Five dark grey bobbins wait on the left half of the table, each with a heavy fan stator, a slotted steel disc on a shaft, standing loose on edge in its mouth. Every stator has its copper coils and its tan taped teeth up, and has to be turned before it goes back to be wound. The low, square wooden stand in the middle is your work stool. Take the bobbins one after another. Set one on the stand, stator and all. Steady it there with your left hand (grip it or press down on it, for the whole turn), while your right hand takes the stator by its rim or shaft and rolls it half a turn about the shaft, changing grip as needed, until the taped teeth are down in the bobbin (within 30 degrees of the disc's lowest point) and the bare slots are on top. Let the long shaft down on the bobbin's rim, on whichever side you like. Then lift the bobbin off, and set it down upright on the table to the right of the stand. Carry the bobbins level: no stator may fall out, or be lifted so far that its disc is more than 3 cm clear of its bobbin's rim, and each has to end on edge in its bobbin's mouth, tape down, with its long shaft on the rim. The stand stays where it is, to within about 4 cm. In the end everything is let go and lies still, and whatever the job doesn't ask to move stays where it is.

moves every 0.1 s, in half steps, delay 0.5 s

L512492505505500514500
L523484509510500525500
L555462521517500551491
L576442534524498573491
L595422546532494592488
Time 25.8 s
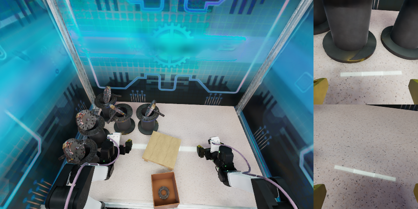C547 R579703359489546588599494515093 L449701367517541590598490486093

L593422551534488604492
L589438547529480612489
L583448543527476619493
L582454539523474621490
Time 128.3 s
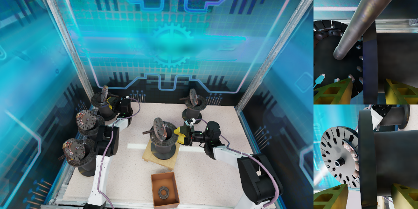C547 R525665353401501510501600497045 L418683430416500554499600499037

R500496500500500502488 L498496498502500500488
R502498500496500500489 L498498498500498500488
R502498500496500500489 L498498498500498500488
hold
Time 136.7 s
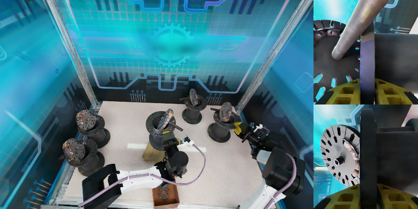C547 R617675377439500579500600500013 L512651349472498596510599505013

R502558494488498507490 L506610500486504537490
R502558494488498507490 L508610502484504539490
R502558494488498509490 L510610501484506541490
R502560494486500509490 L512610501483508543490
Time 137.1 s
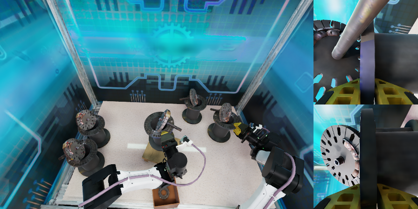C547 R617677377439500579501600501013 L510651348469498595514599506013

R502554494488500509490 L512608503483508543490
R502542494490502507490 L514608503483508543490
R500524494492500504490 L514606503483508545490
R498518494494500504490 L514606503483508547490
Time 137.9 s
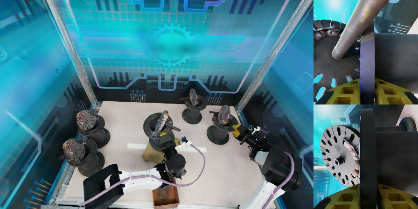C547 R617682377438500578500600499013 L509653348468498595518598508013

R500514500492500506490 L508536502489506525490
R500514500492500506490 L502512500495500510490
R500514500492500506490 L496502498498496504490
R500512500492500506490 L496502498498498506490
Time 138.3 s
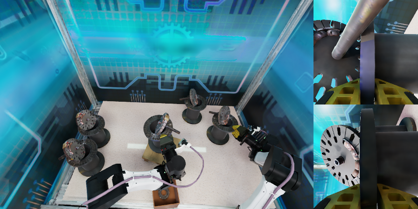C547 R617682377438500578501600501013 L509659348468499595511599505013

R500512500492500506490 L494502496
R500512500492500504490 L496502496
R500512500492500504490 L496502498
R500512500492500504490 L496502498
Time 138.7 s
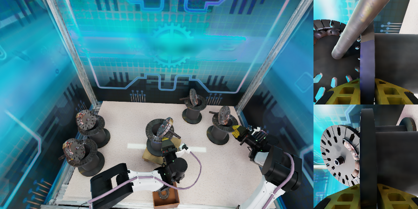C547 R617682377438500578500600500013 L511666348472500596501600501013

R500512500492500506490 L496502498
R500512500492500504490 L496502498
R500512500492500504490 L496502498
R500512500494500504490 L496502498
R500510500494500504490 L496504498
R500510500494500504490 L496504498
R500510500494500504490 L496504498
R500510500494500504490 L496504498
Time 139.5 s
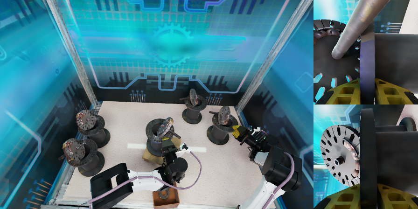C547 R617682377438500578500600500013 L511666348472500596500600500013

R500510500494500504490 L496504498
R500510500494500504530 L496502498498498502522
R500510500494500504530 L498502498498498502523
R498508500496500504523 L498504498498498502518
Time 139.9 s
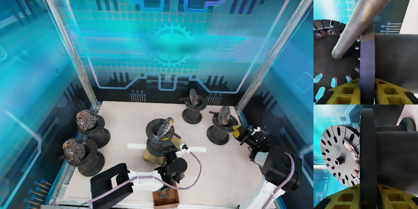C547 R617682377438500578500600500013 L511666348473499596500600500013

L500514502498498504500
L502520504496498506500
L504520504
R507498490504504496500 L509518485498504504510
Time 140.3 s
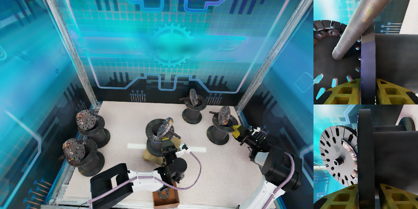C547 R617683376438501578499600498030 L511665348473499596500600501024

R517498477504508496500 L514516467498512502510
R530500460504514496500 L513514445500526502506
R539494450506518494500 L504514432500536504500
R535484452508516492500 L469506444502556502500
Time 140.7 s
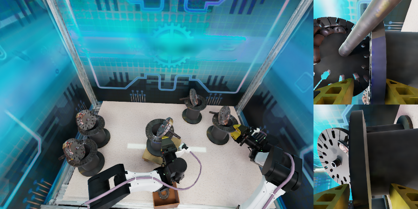C547 R617684376438501578496600495041 L510664347472499596500600501034

R532482458506514494500 L446492461506570496500
R517478475508508492500 L431484484508582494500
R503470486511504489500 L440478500508588492500
R496468492511502487500 L459480512508586494500
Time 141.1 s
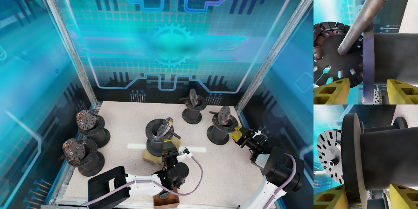C547 R620686373441502580495600494042 L512666342478500598498600500043

R496468492511500489500 L479486509508588498500
R496468494511500489500 L498500508506586506505
R496468494511500489500 L508514504505584512505
R496472494509500489500 L516518503503584512500
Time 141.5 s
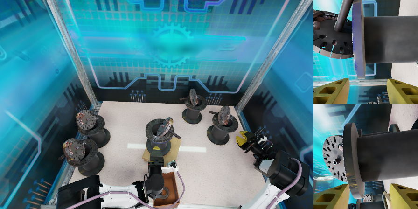C547 R625688368446503584493599492042 L499668336507501600497600500043

R498482496506500494500 L516516499503584510500
R500494498 L516512501502586508500
L518508505502588506500
R500506500 L521494517504594502500
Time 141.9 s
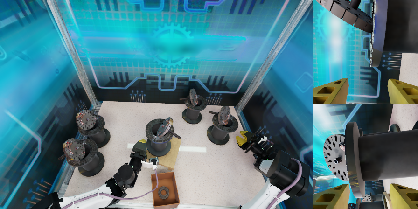C547 R625687368446502584494600494042 L486663343535495594504600503047

R500506500 L518468525510598495500
R500506500 L518460527514604493505
R500504500 L516466525512606495505
R500504500 L519480511510598497500
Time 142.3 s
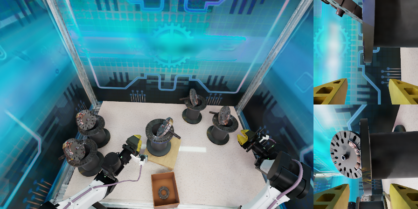C547 R625683367447501584498600498042 L481667350559501581500600499048

R500504500 L516492499506588502500
R500504500 L517504481502572502500
R500504500 L515512475500558502500
R500504500 L506520474496538502500
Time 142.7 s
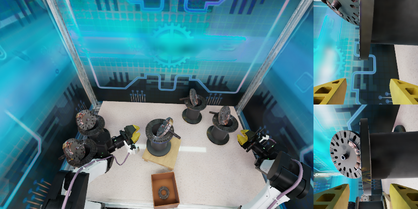C547 R625683367447501584498600498042 L479666363584501554501600496051

R500504500 L503520478496524502500
R500504500 L499516482498516502500
L499514488498510502500
L498516492498508500500
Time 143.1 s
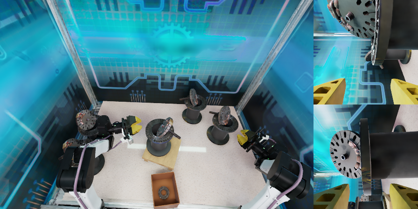C547 R625683367447501584498600498042 L482662368598499520501600500052

L498516492498508500500
L498514494
L498512496
L498506498
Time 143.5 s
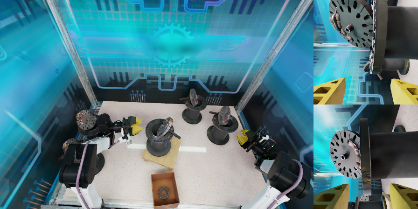C547 R625683367447501584498600498042 L483662366600499510501600499052

L498504500
L498504502
L498504502
hold
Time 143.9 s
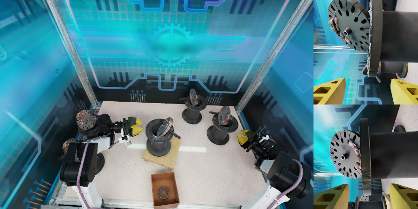C547 R625683367447501584498600498042 L483664365600499506501600498052

hold
hold
L510506495500502500500
L519512491500504500500
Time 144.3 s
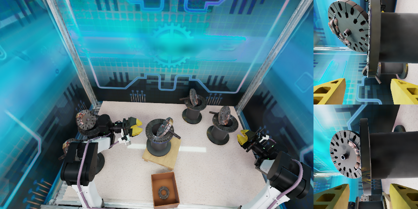C547 R625683367447501584498600498042 L483664365600499505501600498052

L537514482500510500500
L551516475500514500500
L560512468500518500500
L556506471502516500500
L541502478502512500493
L529500484502508500493
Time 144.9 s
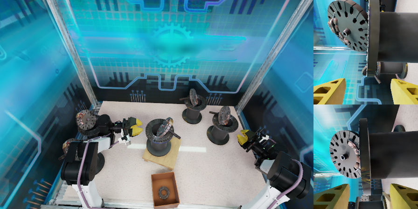C547 R625683367447501584498600498042 L483665365600499505501600498052

L519500491502504500494
L516498495
L512500495
L512500497
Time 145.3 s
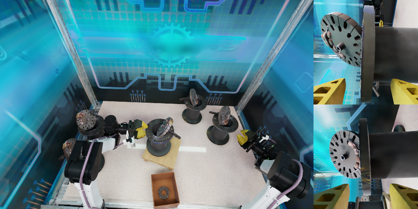C547 R625683367447501584498600498042 L491666361600499497501600497051

L510498497
L510498497
L510500497
L506498500
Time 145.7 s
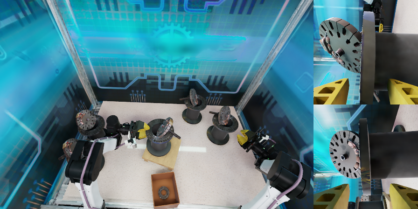C547 R625683367447501584498600498042 L493666360600499494500600497044

L504498502
L504498502
L504498500
L504498500
L504496500
L504496500
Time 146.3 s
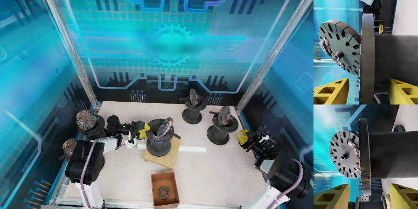C547 R625683367447501584498600498042 L493666360600499494501600498044

L504496500
L502496498
L502496498
L502496498
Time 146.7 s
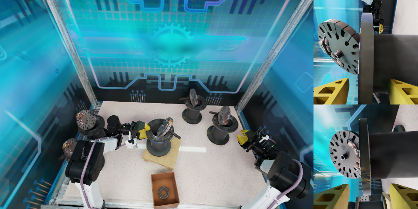C547 R625683367447501584498600498042 L493666360600499494500600497044

L502494498502502500476
L502492498502502500476
L500490498504502500467
L498490498504502500479
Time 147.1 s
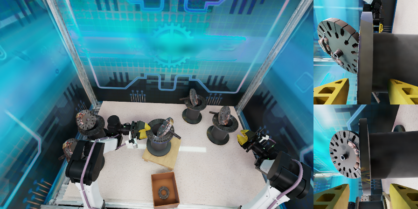C547 R625683367447501584498600498042 L494666360600499495500600497044

L498498498500502500488
L496498498498502500488
L496496498498502500488
L496498498
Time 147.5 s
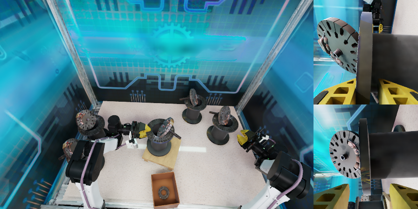C547 R625683367447501584498600498042 L494666360600499494500600497017

L496498498
L496496498
L496494498
L496490498
L496484500
L496474500
L496464500
L496454500
L496444500
L496444496
L496442494
L496444492
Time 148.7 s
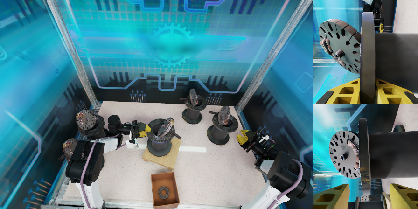C547 R625683367447501584498600497042 L494666360600499494501600499013

L496444492
L496446492508500500490
L496446492508500500490
L496448492510500499490
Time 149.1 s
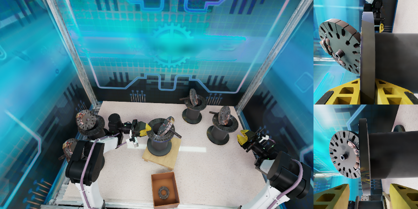C547 R625683367447501584498600497042 L495665361600500494500600495013

L494450492512502497490
L496452494514502497490
L496456494518502497490
L496458496522502497490
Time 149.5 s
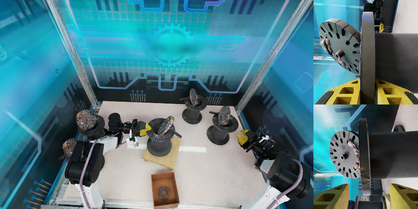C547 R625683367447501584498600497042 L495665361600500495500600493013

L496460496524502497490
L496464498526502496490
L498470500524500497490
L500480502520498497490
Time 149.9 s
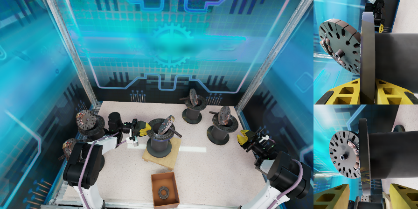C547 R625683367447501584498600497042 L495664361600501495499599487013

L500490504516498497490
L500498506510496499490
L500502508504496500490
L501506510
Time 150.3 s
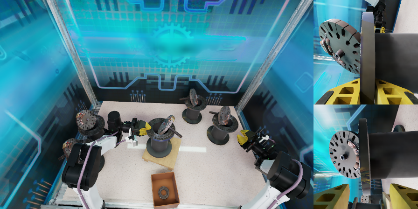C547 R625683367447501584498600497042 L495660359600500493499599489013

L501506510494494500490
L501506510494494500490
L501506510494494500490
L500506508494494500490
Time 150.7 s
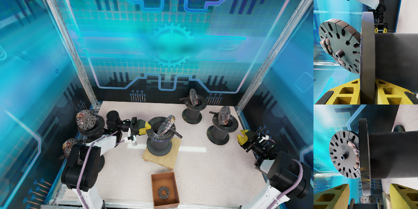C547 R625683367447501584498600497042 L494658358600500490500600498013

L500506506496496500490
L500504504
hold
hold
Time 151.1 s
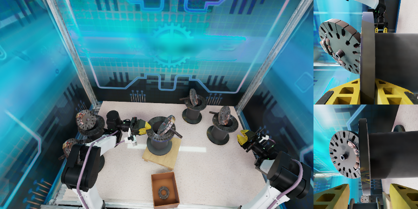C547 R625683367447501584498600497042 L495658358600500491500600499013

L500502496
L500502496
L500502496
L500502496
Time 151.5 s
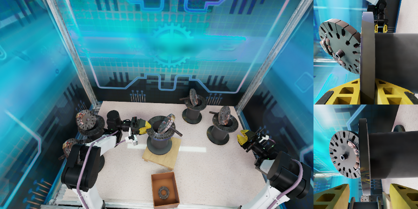C547 R625683367447501584498600497042 L495658360600500494500600496013

L500502496
L500502496
L500502496
L500502494500498500490
L500502494500494500490
L500504492500486500490
L497506490500478500490
L497506488498470500490
L498506492498464500490
L502508494496458500490
L504510494496454500490
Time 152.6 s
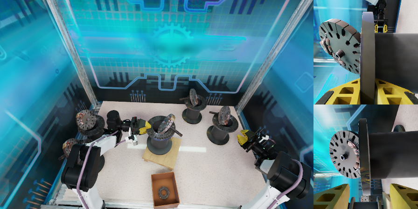C547 R625683367447501584498600497042 L495658360600500494500600497013

L506510494498454500490
L506506494502454500490
L508500494508458500490
L510490491514460499490
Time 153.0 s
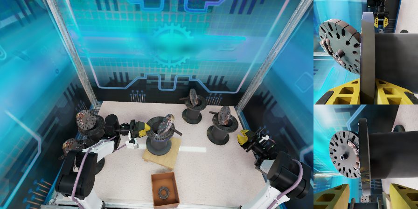C547 R625683367447501584498600497042 L494659357600500506500600498013

L509486489516462497490
L507488490514462497490
L506488492514464495490
L506488494512464495490
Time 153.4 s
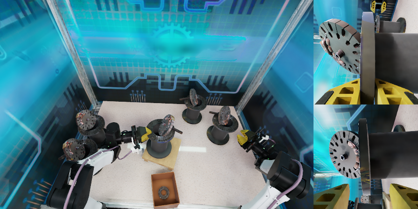C547 R625683367447501584498600497042 L495663355596504527499600490013

L504488496510464495490
L504488496510464495490
L502490496510464495490
L502490496510466493490
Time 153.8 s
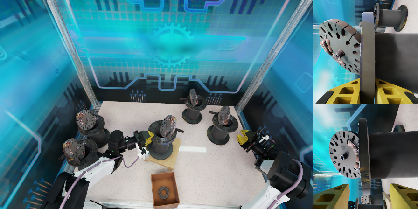C547 R625683367447501584498600497042 L499664351591505541498600492013

L502490498508466494490
L502492498508466494490
L502492498508466494490
L500492498508466494490
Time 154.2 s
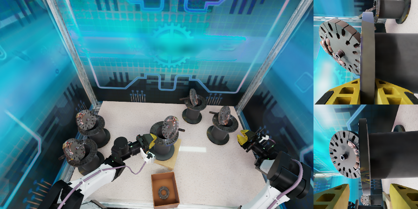C547 R625683367447501584498600497042 L502664348585506553497600494013

L500492498508466494490
L500492498508466492490
L500492496508464492490
L500492498508464492490
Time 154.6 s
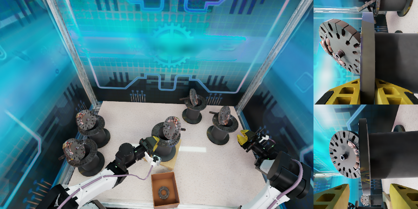C547 R625683367447501584498600497042 L505664345578507563496600495013

L500492498508464492490
L502490502508464492490
L504490504505464490490
L508488506505462490490
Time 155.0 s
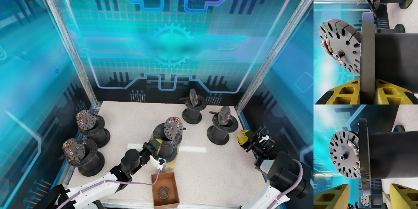C547 R625683367447501584498600497042 L508664342570507571495600495013

L511488509505460490490
L511488509505460490490
L509486512505458490490
L507486512507456488490
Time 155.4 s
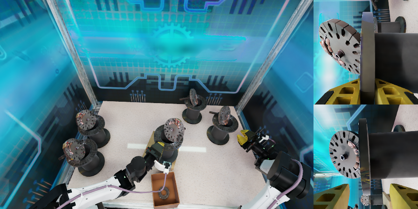C547 R625683367447501584498600497042 L510664339561507579494600496013

L509484512507454488490
L507482510507452488490
L503482512507450488490
L501482514507448486490
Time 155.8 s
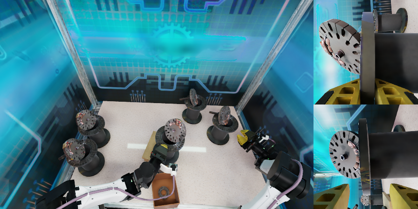C547 R625683367447501584498600497042 L514664336550506586493600497013

R489498491500504496500 L495482518507444486490
R479496481497508490500 L491482519507444484490
R450486465495512484500 L485484521507444484490
R427460458496514474500 L481484519507446484490
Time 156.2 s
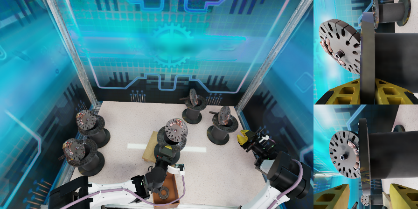C547 R625683367447501584498600497042 L517663335536506593492600497013

R407434459498516466500 L481484519507448484490
R392432468494516464500 L481484517507452484490
R380440475488520467500 L483484515507458484490
R378450477482524469500 L485488511505464486490
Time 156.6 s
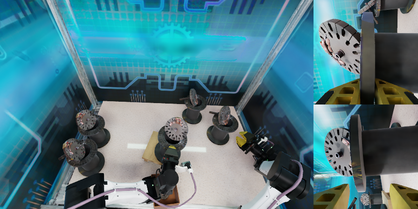C547 R622686365447503585496600494042 L520664336518504598491600497013

R381456481478528471500 L486490509505470486490
R389460483474530473500 L488494509503472486490
R403468488473534476500 L490504507503478488490
R415462493476536473500 L492514506503482490490
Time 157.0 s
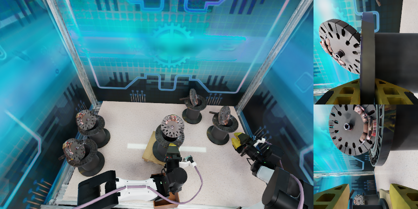C547 R607675358452510587510599493042 L520663339499502600491600498013

R426448496482536473500 L492526504502486494490
R430440494486538475500 L492528504502488494490
R431434492489540477500 L492526504502490494490
R427432490491540479500 L492526504502490492490
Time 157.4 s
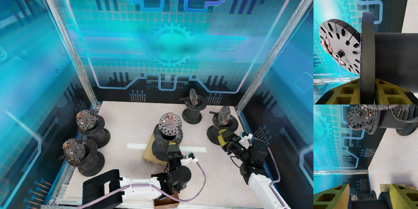C547 R582665355457522588522597487042 L519661340489501599495600499013

R419436491491542479500 L492530504502490492490
R413444489489544477500 L490532505502490494490
R407448481491548477500 L490534505502490494490
R404448474493550476500 L490536503502490494490
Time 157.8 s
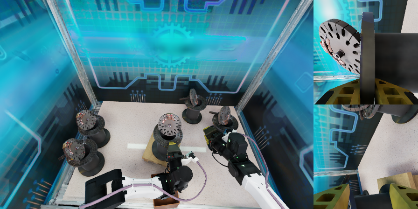C547 R562659354466536587534591475042 L519662340487500599495600499013

R414460465497550476500 L488532503502490496490
R426472460499548476500 L486530503502490496490
R456488461499544476500 L486528503502490496490
R476494463501540478500 L484528503502490498490
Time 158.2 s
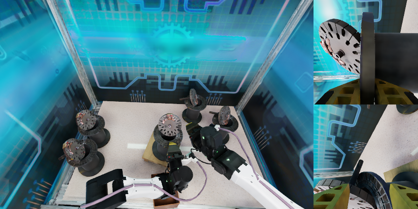C547 R539650353477545586541585467042 L519663340487500599496600499013

R502498470503534480500 L484530503500490500490
R513498477503528482500 L484532503500490502490
R523494483505520486500 L486530503498492502490
R525486488507516490500 L492520502
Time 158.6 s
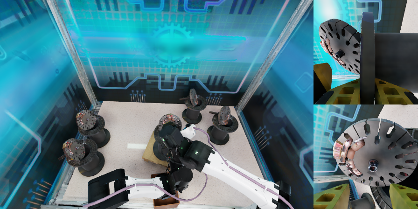C547 R515645349493550586543579457042 L520663340487500599498600500013

R523482489508510492500 L496512500
R517478491508508492500 L500510500
R514478491508506492500 L502510500
R514478491508504492500 L502510500
